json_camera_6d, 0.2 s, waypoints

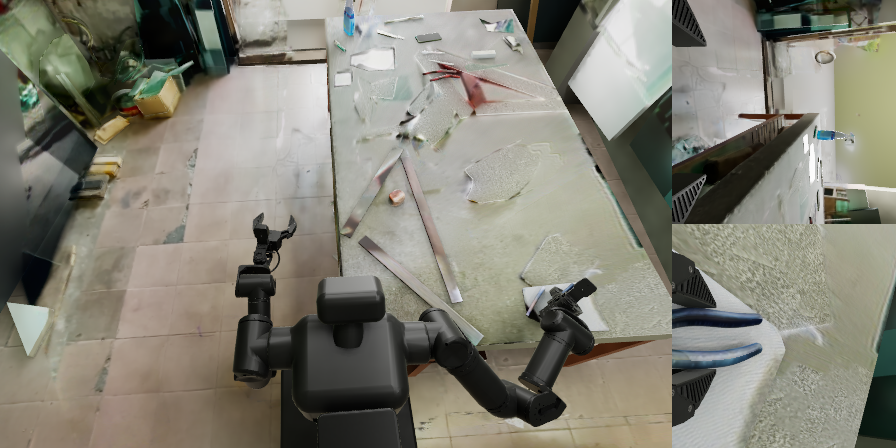R 845 277 1318, 59 1 81, 57 70 -43, 59. L -231 -43 1439, 9 -71 70, 100 8 -5, 108. Camera 1316, -1 -51 -86
{"right": {"position": [0.845, 0.277, 1.318], "rotation": [0.569, -0.712, -0.412, 0.570, 0.702, -0.426], "gripper": 0.059}, "left": {"position": [-0.231, -0.043, 1.439], "rotation": [0.025, -0.701, -0.712, 0.996, 0.083, -0.046], "gripper": 0.108}}

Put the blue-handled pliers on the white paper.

{"right": {"position": [0.844, 0.280, 1.321], "rotation": [0.569, -0.712, -0.412, 0.570, 0.702, -0.426], "gripper": 0.071}, "left": {"position": [-0.231, -0.043, 1.439], "rotation": [0.025, -0.701, -0.712, 0.996, 0.083, -0.046], "gripper": 0.108}}
